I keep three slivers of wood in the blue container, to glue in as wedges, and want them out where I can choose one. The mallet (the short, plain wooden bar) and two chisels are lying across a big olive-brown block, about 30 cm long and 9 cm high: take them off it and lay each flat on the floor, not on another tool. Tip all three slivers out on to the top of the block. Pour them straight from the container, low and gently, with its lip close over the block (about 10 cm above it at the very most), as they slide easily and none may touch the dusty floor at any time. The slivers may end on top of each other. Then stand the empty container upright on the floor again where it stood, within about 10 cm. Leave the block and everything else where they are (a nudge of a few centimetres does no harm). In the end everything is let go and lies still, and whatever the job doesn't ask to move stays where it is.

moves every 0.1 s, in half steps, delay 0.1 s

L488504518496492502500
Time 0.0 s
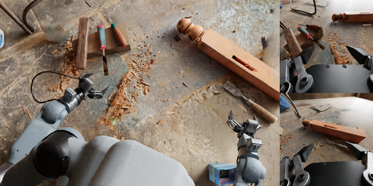C580 R615800284517555582598497482102e569738140 L452806323554558561576498435101e378722204

L476508536493486503500
L470508552493480503500
L466510558492478506500
L466510558491478504495
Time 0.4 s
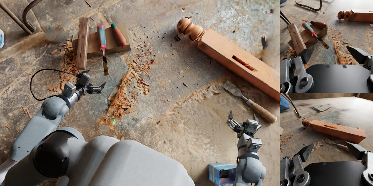C580 R615800284517555582598497482102e569738140 L448808329547562562581496442101e379725206

L467506560493478503495
L464508559492478506495
L466508558491478504500
L467508560493478503500
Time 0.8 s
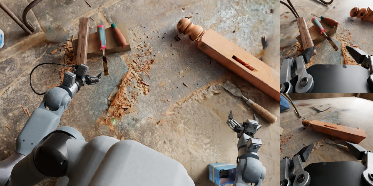C580 R615800284517555582598497482102e569738140 L441811339535569564590496456097e383733211

L465510561493478503500e501526554
L465510561491478504500e494520561
L466512556490480507500
L471512554491478504494
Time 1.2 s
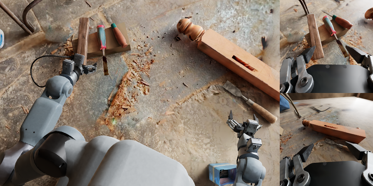C580 R615800284517555582598497482102e569738140 L432814352521575563596497473096e384739221

L472510556491478504494e505520563
L483506536494488502500e481496552
L483504531495492504500
L483512527494488502500
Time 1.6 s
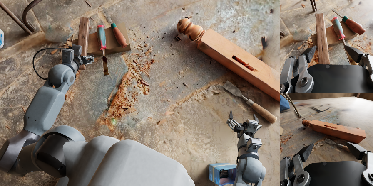C580 R615800284517555582598497482102e569738140 L427815360512578562599498484091e385743231

L482506534495488504500
L488504523496492502500e479484542
L491504519496496502500e481482537
L491506515497496503500
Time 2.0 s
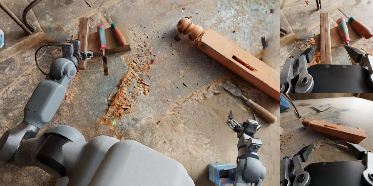C580 R615800284517555582598497482102e569738140 L424817365506580559600499492091e384742239

L491504515497494503500
L494504511498494501500e483482531
L495504513497494499500e474472535
L490506511
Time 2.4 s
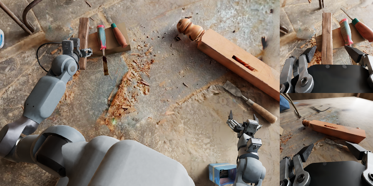C580 R615800284517555582598497482102e569738140 L423817368502582558600499497091e382741244

L493506509498498501500
L496502506e489486520
Le487484516
hold
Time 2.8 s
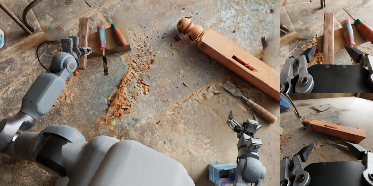C580 R615800284517555582598497482102e569738140 L421818370502582557600499498091e380738248

L500504496
hold
hold
hold
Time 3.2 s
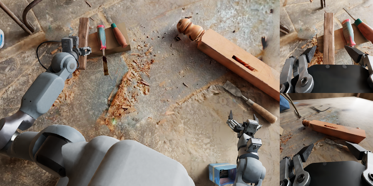C580 R615800284517555582598497482102e569738140 L421818370501582557600500498091e379737249

hold
L500520515
L501542528
L499550533498500501495e503492551
L499546527498500501495e496484552
L497536523
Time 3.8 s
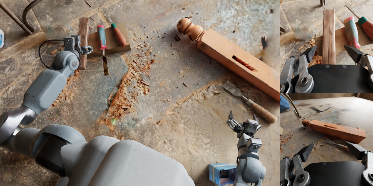C580 R615800284517555582598497482102e569738140 L421825374501582557600500498089e380737255

L501526513
L502518514e499490527
L502516514e496484530
L499516513
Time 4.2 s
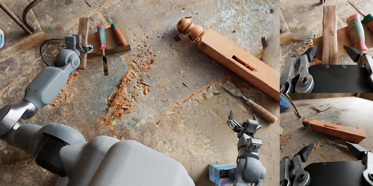C580 R615800284517555582598497482102e569738140 L421830377501582557600500498086e380736260

L502514510
L502512510
L504512509e500492520
L504514509e497488523
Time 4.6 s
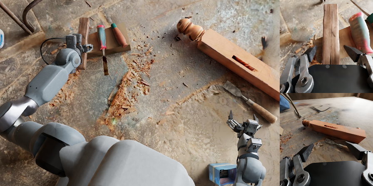C580 R615800284517555582598497482102e569738140 L421833379501582557600500498086e381735263

L500508509
L501502506500500500460
L502498504500500500460
L503498503502500499460
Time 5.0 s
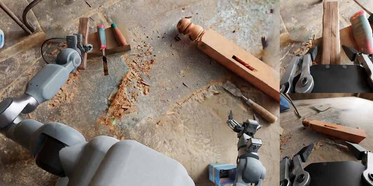C580 R615800284517555582598497482102e569738140 L421835380501583556600501498067e380734266

L503498501500500500472
L503500501500500500481
L503500501500500500481
L503500501500500500481
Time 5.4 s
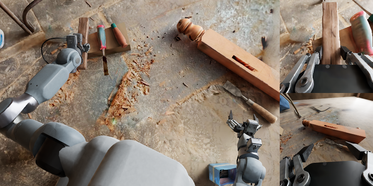C580 R615800284517555582598497482102e569738140 L421835380500582557600501498049e380734266

hold
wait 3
L497472499
L492446497
L467442499
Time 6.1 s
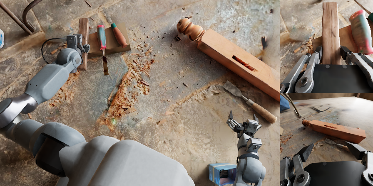C580 R615800284517555582598497482102e569738140 L421833378500583555600501498049e379732266

L447452503e455438498
L434476494e457438497
L434488489
L436492488
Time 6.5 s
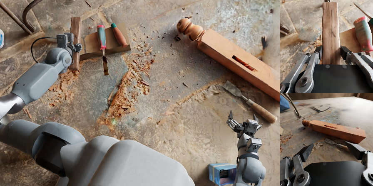C580 R615800284517555582598497482102e569738140 L412827377500583556600501498049e372723265

L431490493
L430490493
L431496493
L434508494
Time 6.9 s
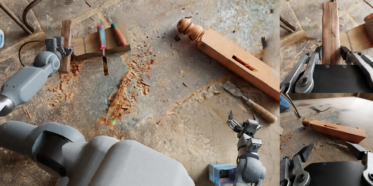C580 R615800284517555582598497482102e569738140 L399828372501583556600500498049e367715262

L435514495
L442526497
L447534499
L461546500
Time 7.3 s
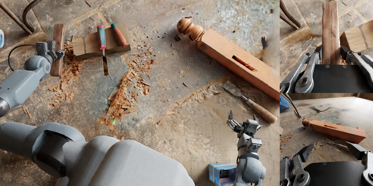C580 R615800284517555582598497482102e569738140 L388833370501583556600501498049e366714260

L470552502
L482552508
L490548511
L494530511
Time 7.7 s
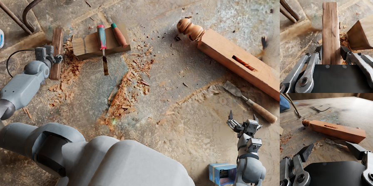C580 R615800284517555582598497482102e569738140 L383845368501583555600501498049e370721260

L495522513
L496518515
L498520512
L498514512
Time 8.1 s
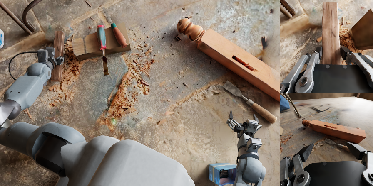C580 R615800284517555582598497482102e569738140 L383852368500583555600501498049e373727261

L497508514
L497500514
L498500512
L498504512
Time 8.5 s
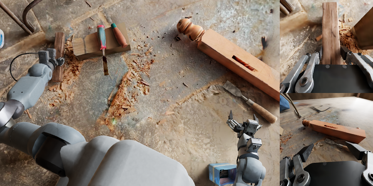C580 R615800284517555582598497482102e569738140 L383855368500583555600501498049e375729262

L500506511
L498506512
L498500510502500499525
L498498505502500499525
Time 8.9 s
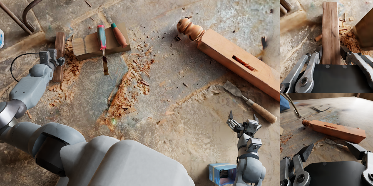C580 R615800284517555582598497482102e569738140 L383857369501583556600501498050e377731262

L497496503502500499521e502506495
L497498503500498500507
hold
hold
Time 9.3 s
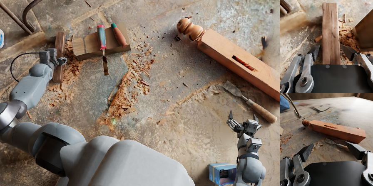C580 R615800284517555582598497482102e569738140 L383857369501583556600501498072e377732262

L497496503
L497496503
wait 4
L500466500
L500434500
L522406506
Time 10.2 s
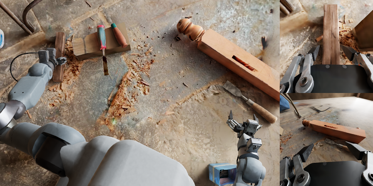C580 R615800284517555582598497482102e569738140 L382853369500583556600500500072e375729261

L546398506
L570398507499500498500
L577400508497498499500
L585416509e491484495
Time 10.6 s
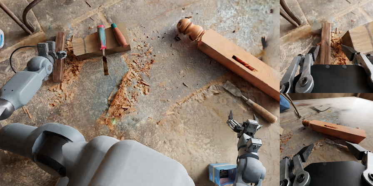C580 R615800284517555582598497482102e569738140 L389834370498583555600501502072e368718259

L583428510499500498500e498496501
L576448509499496498500
L574458509499498498500
L575468511498498496500
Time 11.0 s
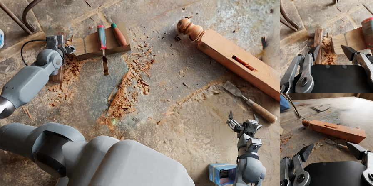C580 R615800284517555582598497482102e569738140 L402822372497584554600502504072e367717260

L576478509497498497500e515514530
L578486510497496499500e520518537
L576490511
L580496509499498498500
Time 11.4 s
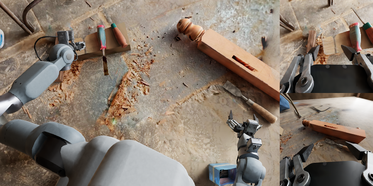C580 R615800284517555582598497482102e569738140 L417817374495585552600501507072e372722265

L577502508497496497500
L578500510e538532538
L575500511497496499500e536522543
L544500507
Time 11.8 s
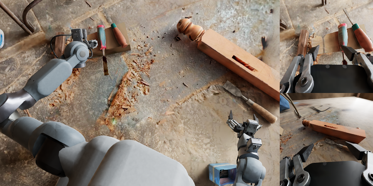C580 R615800284517555582598497482102e569738140 L431817375495586550599500510072e379730270

L543500508
L539502505498498501500
L545504504e523510527
L530502504e509494526
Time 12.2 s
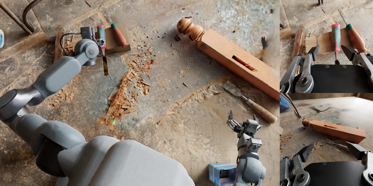C580 R615800284517555582598497482102e569738140 L440817376494587549599501512072e384733274

L519500505500498500500
L519500503
L520502502
L518504501e508496518
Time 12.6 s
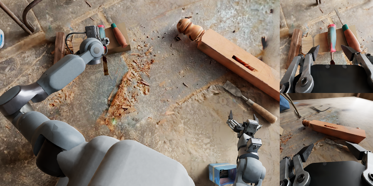C580 R615800284517555582598497482102e569738140 L445817377494587549599500513072e386734278

L516502502e507492521
L514500503498500501500
L514500503
L512502502
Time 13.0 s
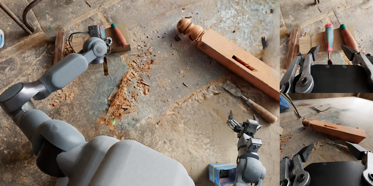C580 R615800284517555582598497482102e569738140 L448817377493587548599500513072e387733280

L506504499
Le500494509
Le499494507
hold
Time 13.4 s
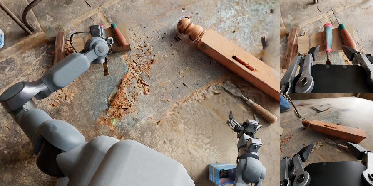C580 R615800284517555582598497482102e569738140 L449817377494588548599500513072e388734281

hold
hold
L497524512
L495546524
L491556526
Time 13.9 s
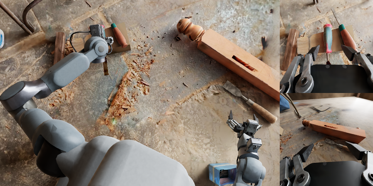C580 R615800284517555582598497482102e569738140 L449818379494587548599500513072e389734282

L492550521
L493540518
L496526511
L497520508
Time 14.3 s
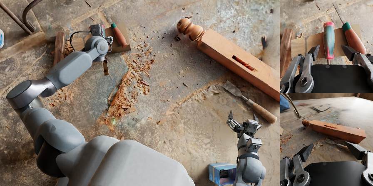C580 R615800284517555582598497482102e569738140 L447828383494587548599500513072e393736283

L500520509e508496514
L499520507e507496517
L497516508
L495514509
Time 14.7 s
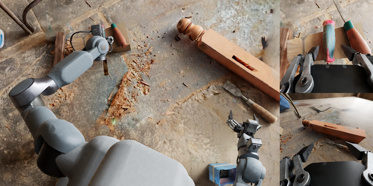C580 R615800284517555582598497482102e569738140 L447832385494588548599500513072e395737285

L497514508
L502516506
L502510504500498500500
L501506502500498500460
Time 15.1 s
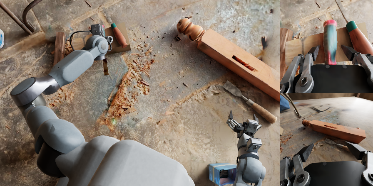C580 R615800284517555582598497482102e569738140 L446834386493588548599500513072e396737286

L500502500500500500460
L500500500500500500460
L502500499500500500471
L502500499500500500481
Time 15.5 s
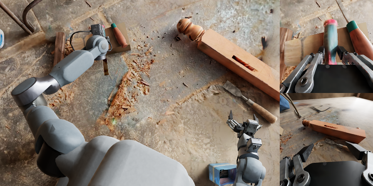C580 R615800284517555582598497482102e569738140 L446835387493588548599500514035e396737286

L502500499500500500481
L502500499500500500481
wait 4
L502472495
L503444488
L510444472
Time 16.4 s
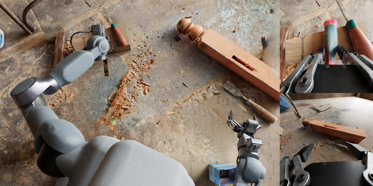C580 R615800284517555582598497482102e569738140 L447832385493588547599501514035e395737285

L515464454
L521490432
L520496430
L517494434
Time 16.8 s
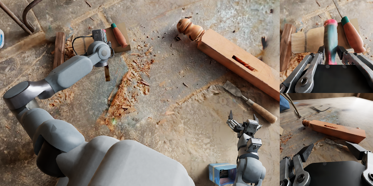C580 R615800284517555582598497482102e569738140 L450827375493588548599501514035e390735282

L518494436
L518498436
L518500436
L517510434
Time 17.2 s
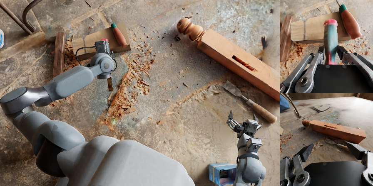C580 R615800284517555582598497482102e569738140 L453826363493588548599500514035e387735277

L517518434
L517532438e505522465
L515542443e509526466
L510554457
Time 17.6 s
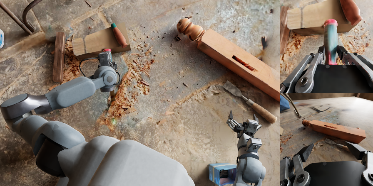C580 R615800284517555582598497482102e569738140 L457830351493587548599500513035e386737272

L504562470
L500568480
L496566486
L493544494
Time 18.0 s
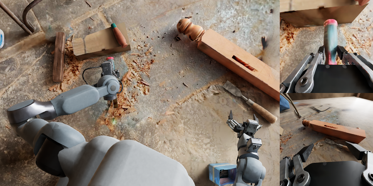C580 R615800284517555582598497482102e569738140 L459843344494588548599500513035e390742267

L494534501
L498530505
L497532503
L497526503
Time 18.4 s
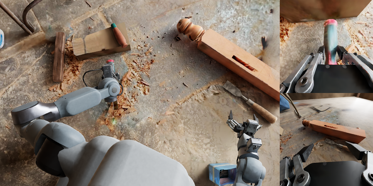C580 R615800284517555582598497482102e569738140 L458850343493588547599500514035e392745266

L498518505
L498510505
L498508505e508508492
L498510505
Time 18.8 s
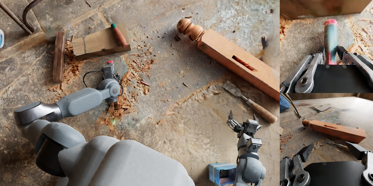C580 R615800284517555582598497482102e569738140 L458854343493588548599500514035e394746266

L499514503
L495514504
L497510503
L498504505501500502525
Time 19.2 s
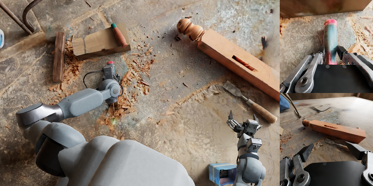C580 R615800284517555582598497482102e569738140 L458857343493588547599500514035e395748265

L500500504501500502525
L499500503500500500521
L498502501500500500506
hold
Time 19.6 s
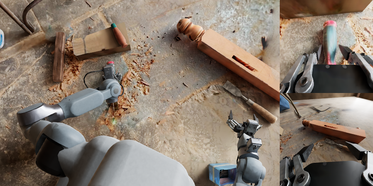C580 R615800284517555582598497482102e569738140 L459857343493587548599501514058e396748265

L496502500
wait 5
L497472499
L498444501
L508412514502498499500
L515398524501496497500
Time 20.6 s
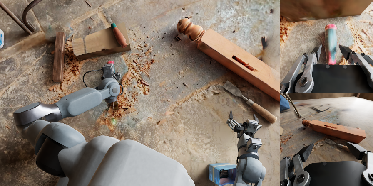C580 R615800284517555582598497482102e569738140 L458850343492588547599501514058e393746266

L520394537501492497500
L522394551502490499500e513504516
L529404562504488498500e531516521
L532416564503486497500
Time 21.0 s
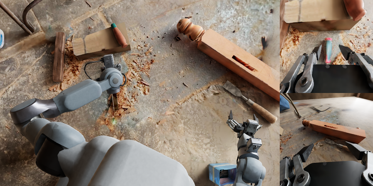C580 R615800284517555582598497482102e569738140 L460831350488588547598502520058e393745269

L529438562501486497500
L525452563501488497500
L522468560502486499506
L521474563502486499506
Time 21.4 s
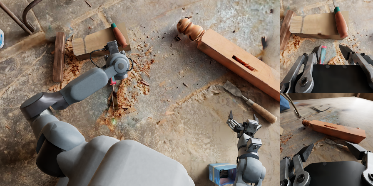C580 R615800284517555582598497482102e569738140 L465820361485588546596501529059e402748275

L524484561500486500508
L521490563500484500505
L515494539500490500500
L511498535500492500500
